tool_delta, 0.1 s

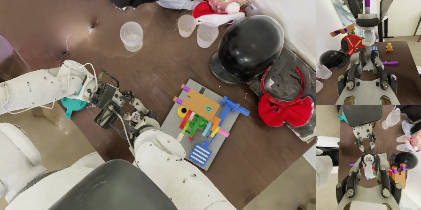R -54 999 142, -24 84 49, 62 -26 74, 37. L -48 1083 162, 88 -8 -46, -43 23 -87, 14. Camera 1264, 0 98 17, 100 0 0

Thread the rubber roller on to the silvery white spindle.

R497501505500500500463 L500500500500500500486
